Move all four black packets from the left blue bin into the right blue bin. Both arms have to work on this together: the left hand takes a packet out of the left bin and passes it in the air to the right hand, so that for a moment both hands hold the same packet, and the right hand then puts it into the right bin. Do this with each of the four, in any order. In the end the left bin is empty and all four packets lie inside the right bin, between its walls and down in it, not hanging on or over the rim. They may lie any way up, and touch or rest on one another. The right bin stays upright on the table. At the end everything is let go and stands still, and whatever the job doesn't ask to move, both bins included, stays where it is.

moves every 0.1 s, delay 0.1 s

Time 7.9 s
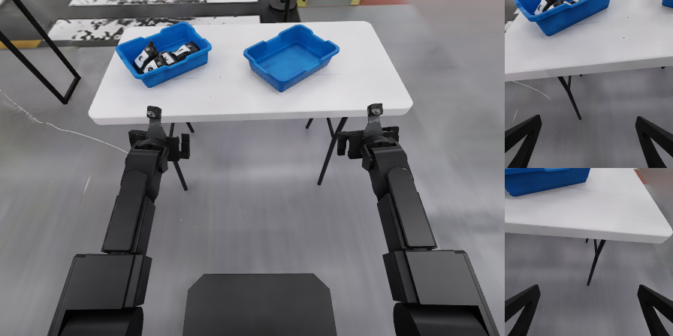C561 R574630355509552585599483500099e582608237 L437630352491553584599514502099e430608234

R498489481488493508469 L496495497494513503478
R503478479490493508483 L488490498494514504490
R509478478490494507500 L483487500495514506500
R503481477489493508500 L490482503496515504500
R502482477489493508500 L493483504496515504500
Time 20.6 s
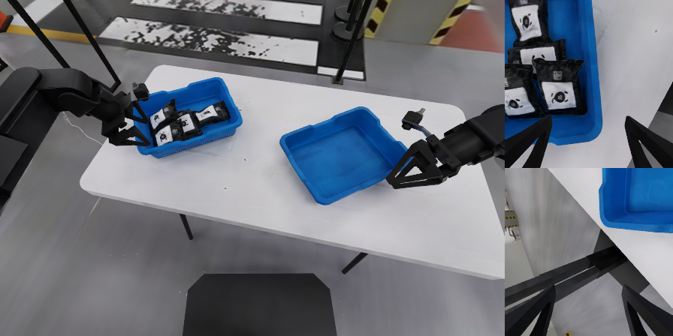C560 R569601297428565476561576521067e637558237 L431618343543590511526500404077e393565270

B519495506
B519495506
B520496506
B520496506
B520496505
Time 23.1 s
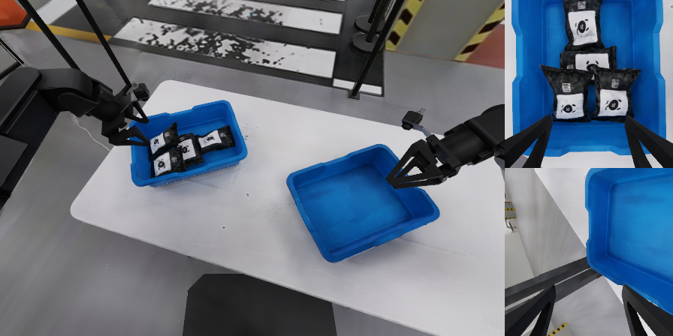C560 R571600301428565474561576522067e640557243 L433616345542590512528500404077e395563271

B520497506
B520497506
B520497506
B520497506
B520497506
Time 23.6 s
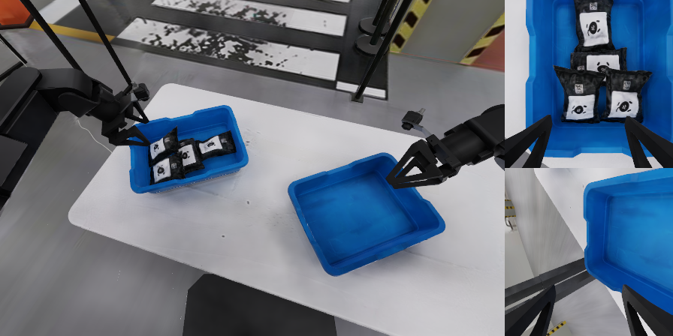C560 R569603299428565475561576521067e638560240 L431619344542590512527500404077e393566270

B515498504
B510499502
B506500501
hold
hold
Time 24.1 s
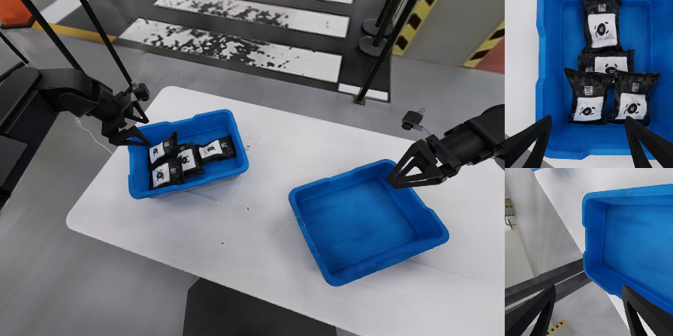C560 R570598305428565475561576521067e639555246 L432614350542590512528500404077e394561276

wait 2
L502509501501501498500
L505519502502502496500
L509524502500500494500
L513529499499501494500e508503506
L510529498499501496500e504497507
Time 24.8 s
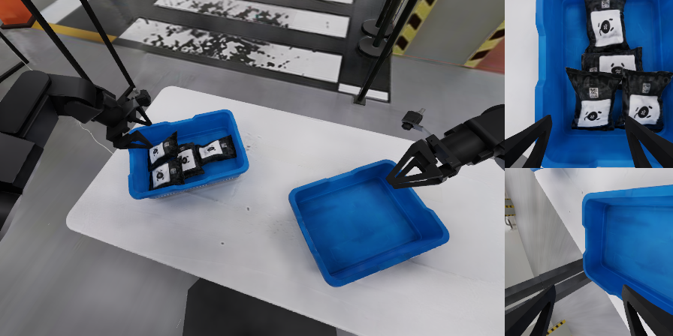C560 R570598305428565475561576521067e639555246 L433620351547587515525503403077e397564277

L501529496498501501500
L500522501
L502518502
L506514502
L505507502e503493509
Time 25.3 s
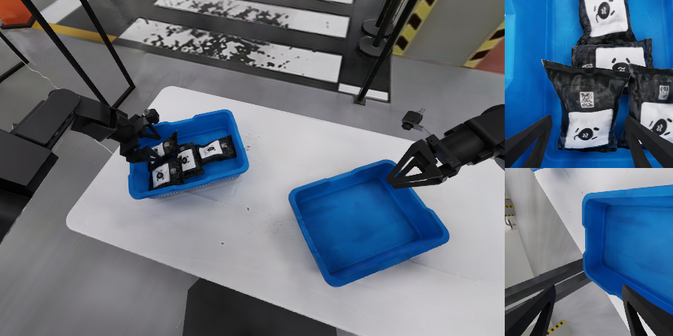C560 R570598305428565475561576521067e639555246 L434633350549586513525501403077e398564279

L503506502e502492509
L499505502
L496507502
L497507501
L499506502
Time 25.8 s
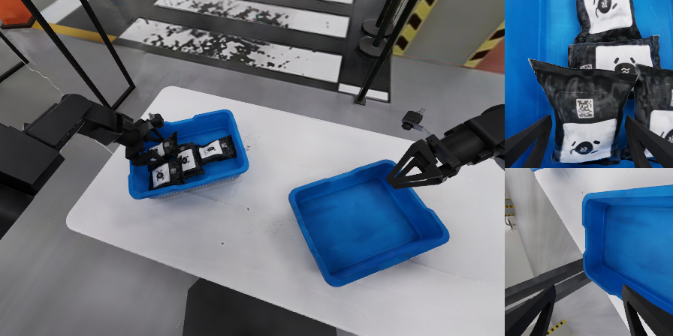C560 R570598305428565475561576521067e639555246 L435637350550586513525500403077e399562281

L501506502
L503504503
L505501503
L504499503
L504498504
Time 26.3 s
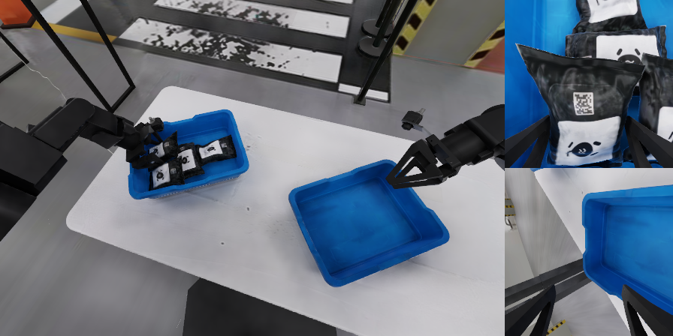C560 R570598305428565475561576521067e639555246 L434640349549586513525500403077e400562282

L504498503
L504499503
L504498503
L501499501
hold
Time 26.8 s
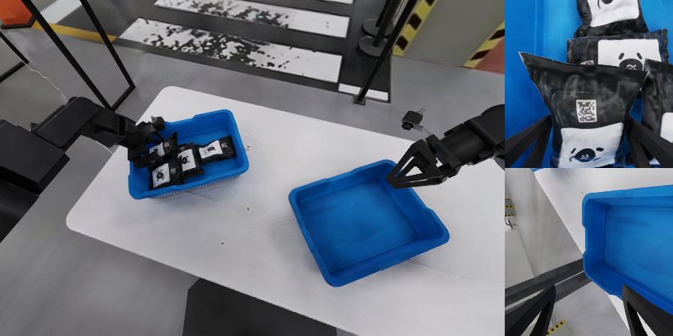C560 R570598305428565475561576521067e639555246 L435640350549586513525501403077e401562283

hold
hold
R499499500 L499499500500500500460
R498499501 L499499500500500499460
R497498501e504487508 L499498500500500500467
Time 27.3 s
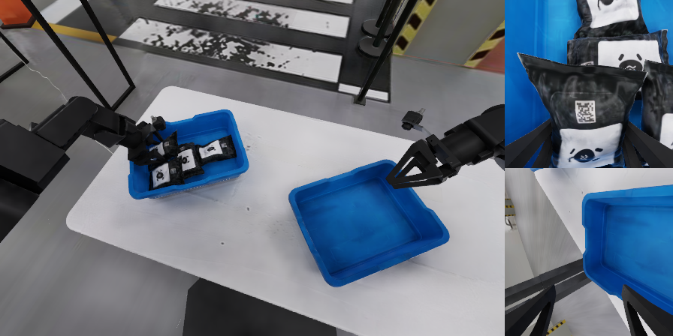C560 R570598305428565475561576521067e639554246 L435640350550586513524501403061e401562283

R495498502e505483511 L499498500500500500471
R498499500 L501497500500500499471
R494499500 L501497500500500499471
R489499501e500492511 L503491499
R485497503e500491515 L505485497
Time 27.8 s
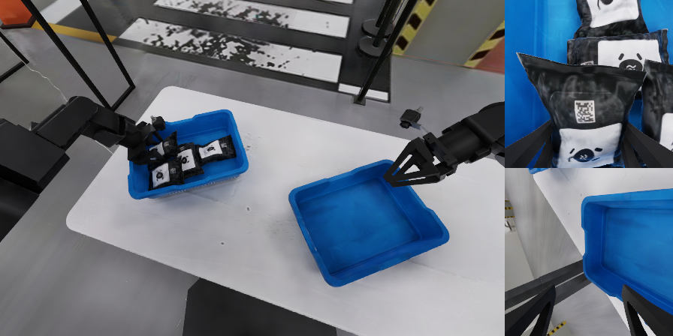C560 R568598306428565476562576520067e640551249 L435640350549586512524500403060e401563282

R483496502 L510474497
R482496501 L511470492
R474496503 L513473487502499498490
R465495505500497502500e490505523 L518476485503499497490e486503478
R462495506501497502500e489504526 L523480480502501497490e487502480
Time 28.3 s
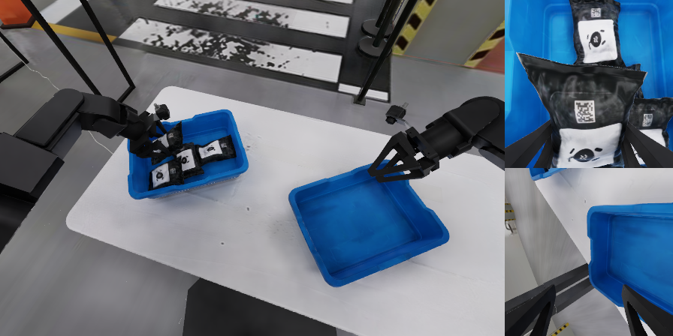C560 R561598309428565476563576519067e638551256 L443628349552584514527500404060e398566277

R466494505500497501500 L522481478501502500490
R465495504500497502500 L526482478501501497490
R463495504501497502500 L528483477502501497490
R465495505501497501500 L526483479502500496490
R465494505e484504525 L527484478503500495490
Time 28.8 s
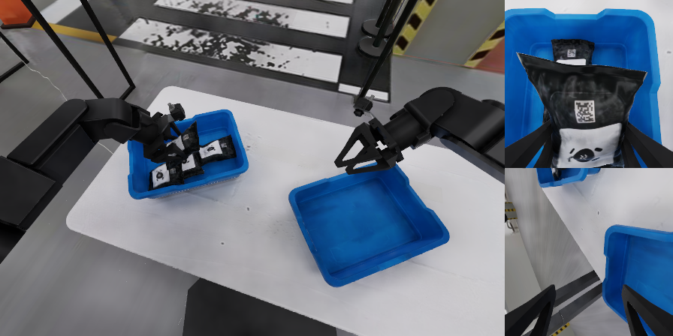C560 R545596313428564475562576519067e632555267 L458620340555582516528500404060e396569269

R465494506e484502526 L526486479503500496490
R467494505 L530487476502500494490
R465494504 L533487477502500493490
R465496505 L535488476502500493490
R467496507 L539488476502500492490
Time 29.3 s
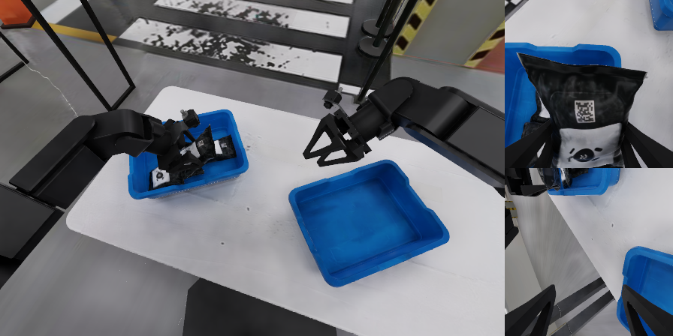C560 R530595317428564474561577520067e623558277 L470615332559578521531502405060e397574262

R468496508 L540488476502501492490
R469497509 L537488476502500493490
R469499510 L536488477503500493490
R469499510 L537488476503500493490
R469499510 L536489477502499493490
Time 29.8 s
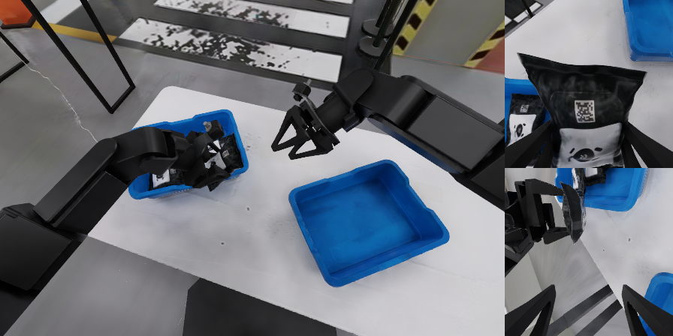C560 R515593320428564473560577521067e613562286 L487612323566571524534501406060e402582256

R481499507 L524491484501501495490
R486509498 L513493490501501497490
R487517492 L506496495
R487520488 L507496493
R487517487 L508497492
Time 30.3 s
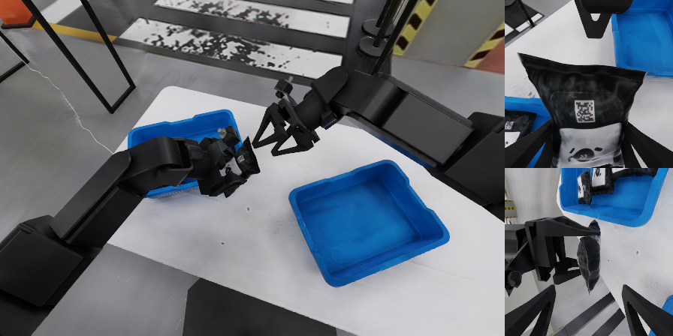C560 R506594321428564475560577523067e606564291 L495609318569567526535501406060e406587253

R489515489 L506498493
R491513493 L505498495
R491513492 L504498495
R492512493 L505498495
R492511494 L505498495
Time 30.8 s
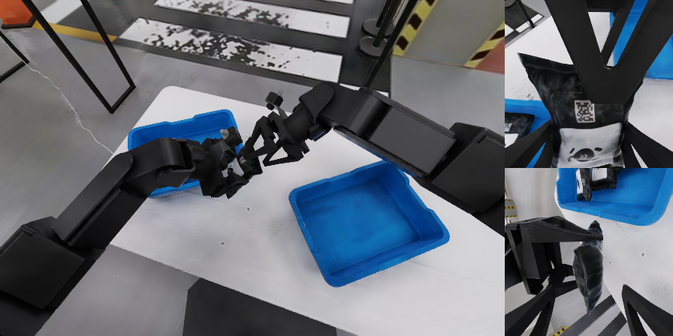C560 R502599318428564474560577523067e603567290 L496609318570567527535501406060e407587253

R493511494 L505498494
R492511493 L504498494
R493511493 L505498494
R494508495 L504499495
R497507495 L504499495
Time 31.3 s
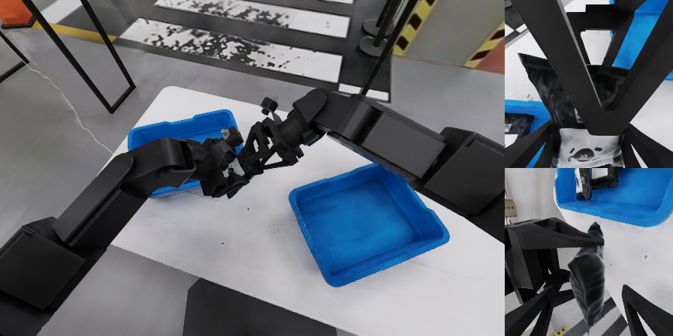C560 R500601317428564474560577523067e601569290 L496609318570567527535501406060e407588253

R498506496 L504499495
R498506496 L503499495
R498506497 L503498496
R498506497 L502499498
R498504497
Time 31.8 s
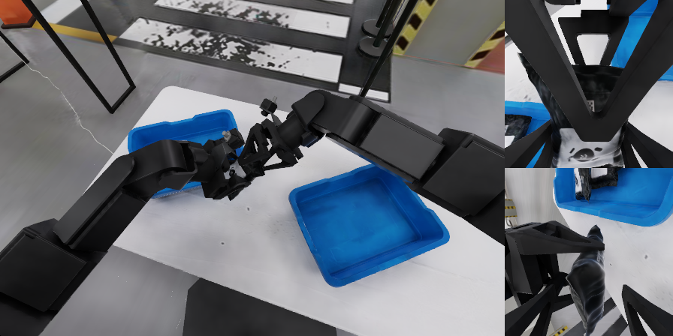C560 R499602317428564474560577522067e601569290 L497609317570566526534501406060e408588252

R499501498
hold
hold
R498500499500499500494
R497501499500499500494
R498500499500500500489
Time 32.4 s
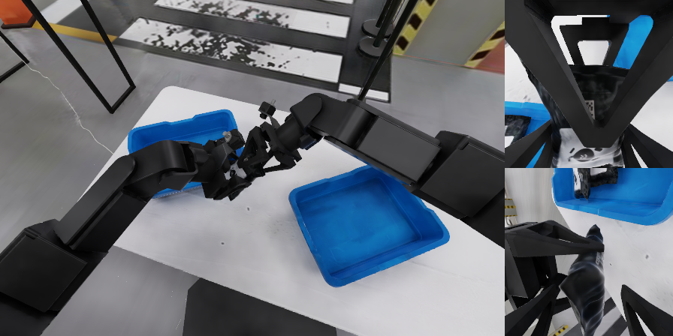C560 R499603316428564473560577522063e601570290 L497609316570566526534501406060e408588252

R500499500500500500489
R501499500500500500489
R501499500500500500489
R501499500500500500489
R501499500500500500489
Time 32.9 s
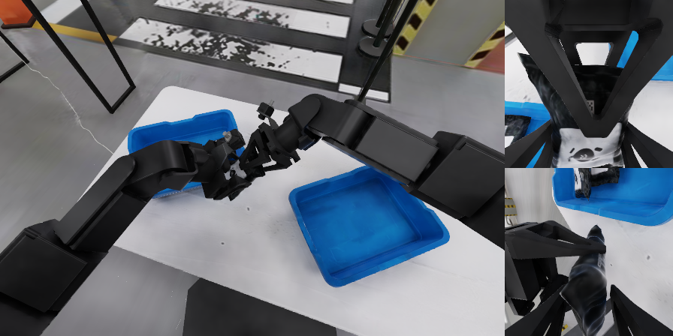C560 R498603316428564473560577522041e600570290 L497609316570566526534501406060e408588252

R501499500500500500489
R501499500500500500489
R500498500500500500489
R500497500500500500489
R499496500500500500489
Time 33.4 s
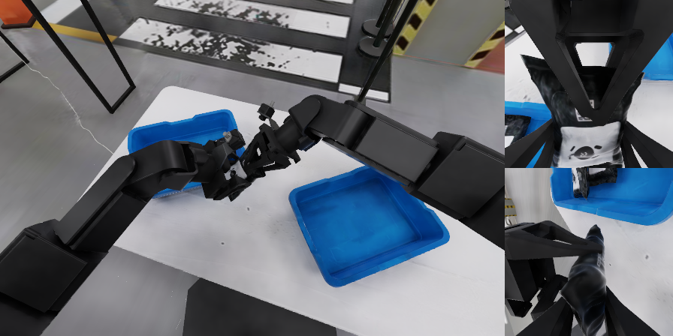C560 R499604316428564473561577522026e600570290 L497609316570567526534501406060e408588252

R499496500500500501489
R499496501500500501494
R499498500500500500494
R499498500500500500494 L499499500500500500530
R499497500500500500505 L500499500500500500530
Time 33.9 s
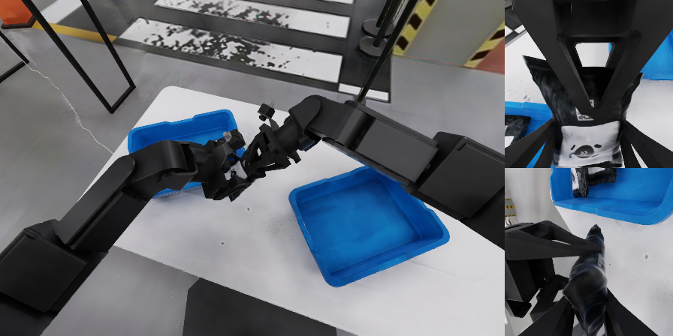C560 R499604316428564473561576522025e600570290 L497609316570567526534501406062e408588252

R500498501 L499499500500500500525
R499498500 L499499500500500500506
hold
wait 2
R515499504 L491491498
R529499508 L483484495
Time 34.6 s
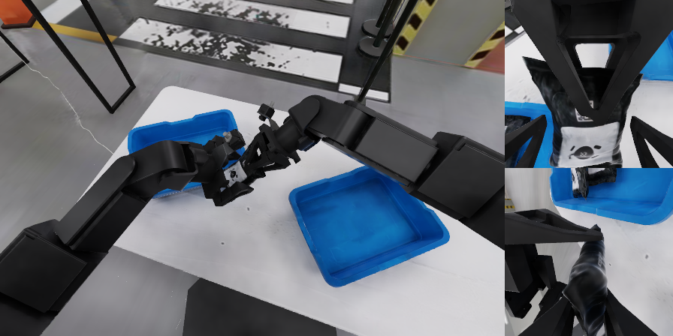C560 R499604316428564473560577522025e601570289 L498609316570566526534501406088e407588252

R541500513 L477479494
R545501507500503499500 L468485500500500504500
R542502498 L468491504499501505500
R540503489498502500500 L468492508499501504500
R524501489e518499481 L477492510501499503500
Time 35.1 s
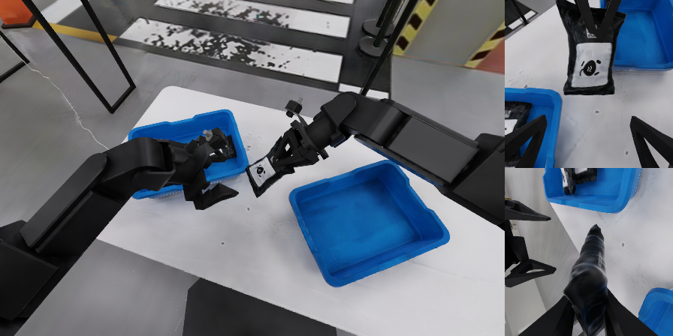C560 R516604318428564474560577522025e612566284 L489604312570568521531497405088e400583250

R522498489e517498480 L475498515501498505500
R526497487501500502500 L474503514498500505500
R537500484 L467505518497500507500
R528501490 L474502516499499506500
R523498489499501501500 L478503513498500504500
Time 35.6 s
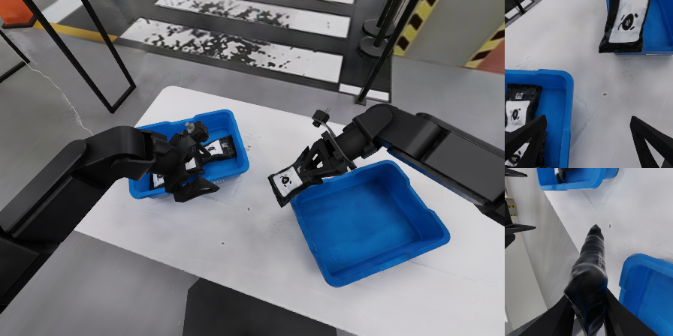C560 R530606312428564474560577521025e623564273 L479605316566573518530497405088e395577252

R525496485500500503500 L476505511497502505500
R538501482 L466507517497500507500
R528501490 L474502514499499505500
R523500491499501501500 L476503513498499505500
R524501487 L475503512497501505500
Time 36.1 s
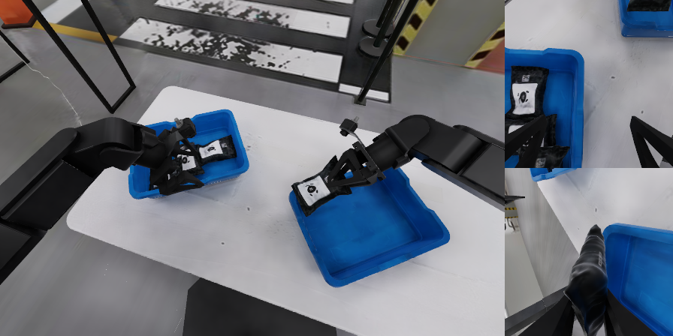C560 R542606307426562475559578521025e631558264 L471609319562578513527494404088e392572255

R538509485 L467505517497500507500
R535519491498502499500 L463506518497499508500
R527530499499503499500 L464506517496500507500
R519532500498503499500 L468505516497500506500
R510531502498503499500 L466505517497499506500
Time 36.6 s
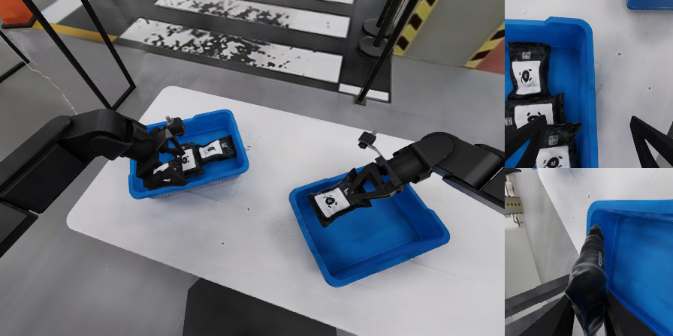C560 R553612302424560474556580522025e635556258 L459614323555584505524490403088e390568260

R502528505 L466505515497500506500
R499526504 L467503516497499506500
R500518500 L476499513499498504500
R502515500 L480498511499498503500
R501515500 L480499509499499504500
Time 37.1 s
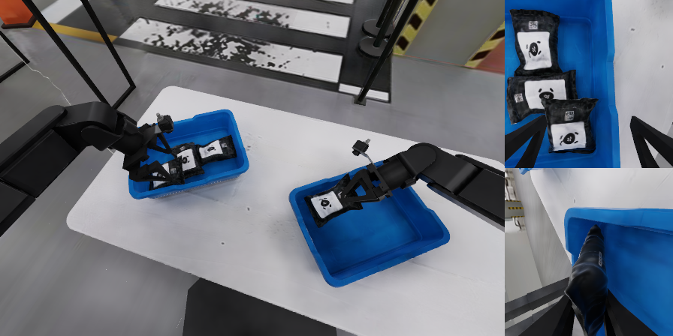C560 R553622305423559475556580521025e632562259 L449618327549587499522486403088e390564265

R499515501 L480497511499499504500
R499513500 L482496510
R501511501 L484496509500499502500
R502510501 L485497508
R501510501 L486496509500499502500
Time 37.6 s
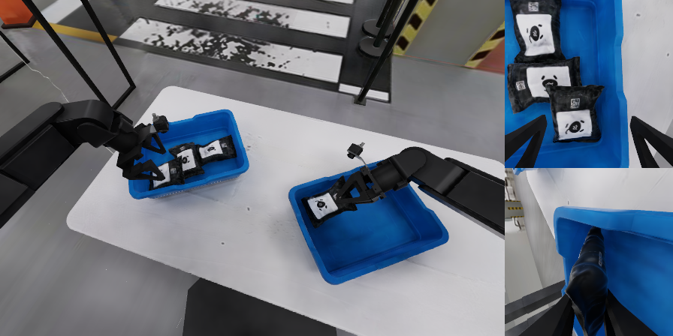C560 R552626306423559475556580520025e629564260 L444620328545589496522485404088e390563267

R501509501 L486496509500499503500
R501508501 L488495509
R502506500 L492494507
R502504500 L493494506
R503502500 L494494506
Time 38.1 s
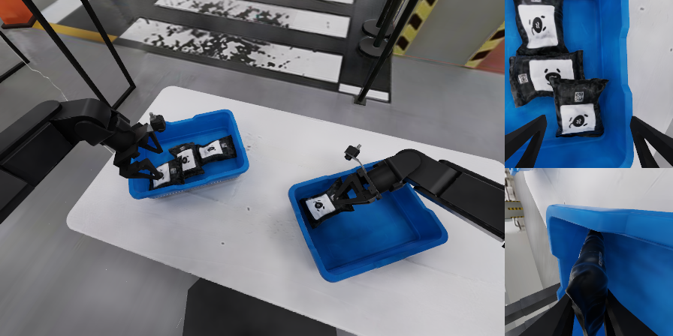C560 R552629306423559475556580520025e628566260 L442621329544590495522484404088e390562268

R502502500 L494493506
R502503499 L494493506
R502503499 L495495505
R502501500 L495497502
L495498500
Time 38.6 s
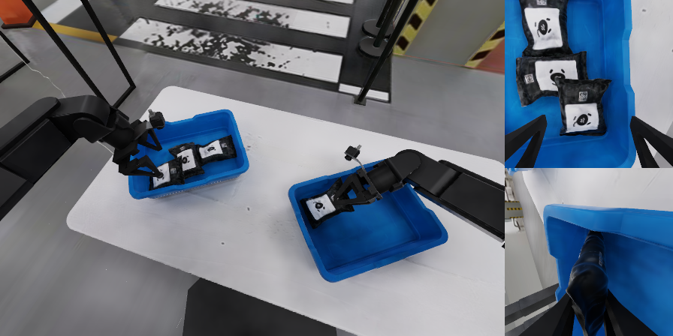C560 R552630306424560475557580520025e628566261 L442620331544590496522485404088e390561269

L497498500
L499498500
hold
L501498501
L501498501
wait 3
R501499500500500500540 L501502500
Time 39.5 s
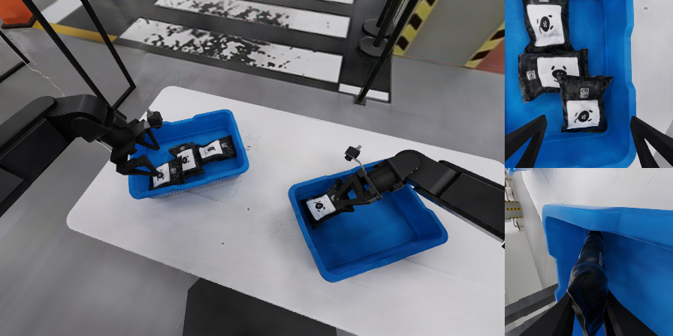C560 R552630306424560475557580520025e628566261 L440620331543590496523485404088e389561269

R502499500500500500540 L502506500499501501500
R516497505500500500530 L504511500
R530496510500500499511 L506515500500501501500
R529497512 L511512500
R527482514 L514515499
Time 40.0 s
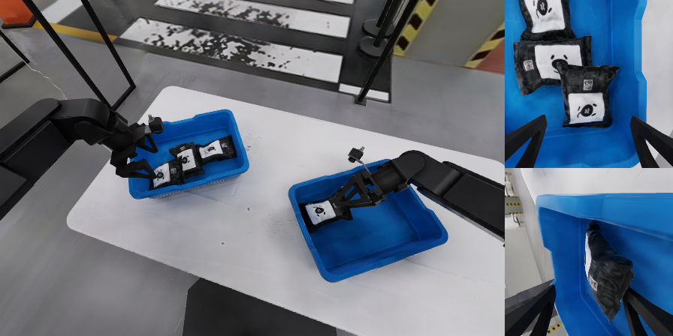C560 R557631306425560472556580520067e629565260 L438624331539592496522487403088e390562269

R522468514 L510523499499500499500
R516470513 L510520496
R505465509503500502500 L510520495498500498500
R496461503502499503500e512476502 L507519497
R494460503503498502500e512474503 L508520496498499498500
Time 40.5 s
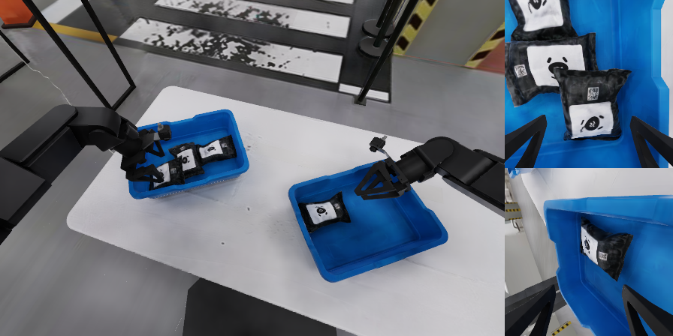C560 R565622310425560474558580516067e633558259 L439631332538593497521488403088e394566270

R501472502 L509514495498500498500
R496479499 L509511496498499497500e505502503
R495480497 L507511497e504500503
R495477499 L503513495
R498478500 L503509498
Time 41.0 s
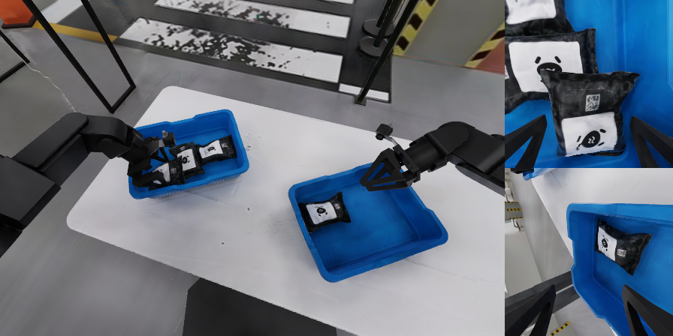C560 R565613310425561474558579518067e636552260 L440637331539592496521487403088e396567271

R498480501 L506507499
R497482501 L509506499
R498482501e504487502 L510506499
R498482501e504486502 L509506498
R499483500 L508506498
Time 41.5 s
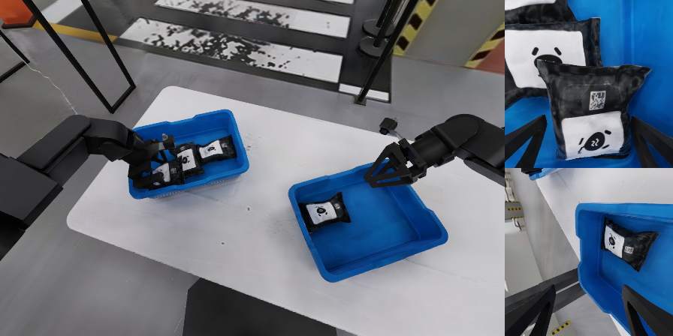C560 R565608311425561474558579518067e638549260 L439640331539592496522487403088e396568271

R497488499 L509505498e503498505
R496490498 L510503498e503498505
R497491499 L505500499
R497491499 L505497502
R498492499 L505498502
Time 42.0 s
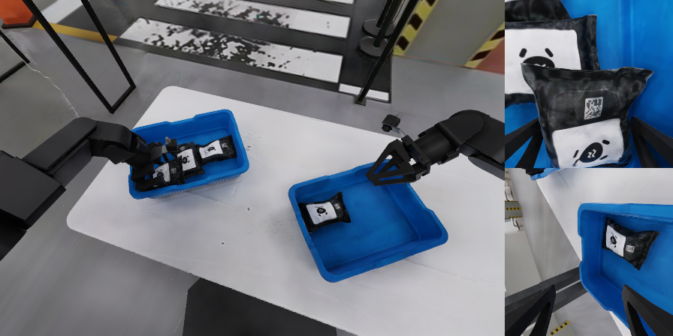C560 R565606311425561474558579519067e638547260 L440642330538592495521486403088e397568272

R498492499 L505498501
R499494500 L504498501
R499495500 L503498501
R499497500 L503498501
L503499501
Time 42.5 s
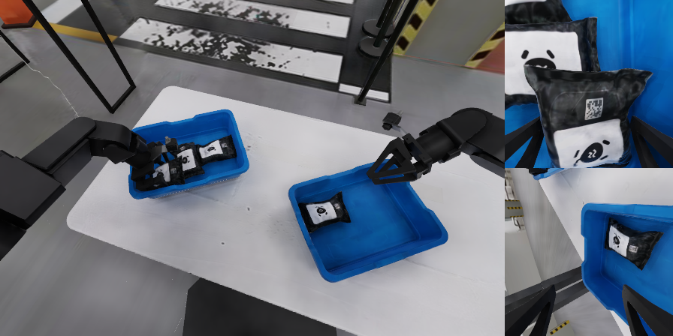C560 R565604311425560474557580519067e639546260 L441642330539592495522486403088e397568272

L503499501
L503499500
L502499500
L501498500
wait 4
R499498500 L500499500500500500460
R498498500 L500499500500500500460
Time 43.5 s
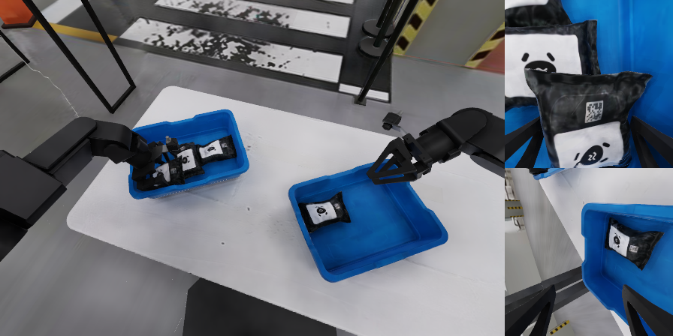C560 R565604311425560474557580519067e639546260 L441642331539592495522486403081e397568273

R497498500 L500498500500501500460
R496498500 L500498500500501500463
R494498501 L500498501500500501463
R493498501 L500497501500500501463
R490497501 L502490500
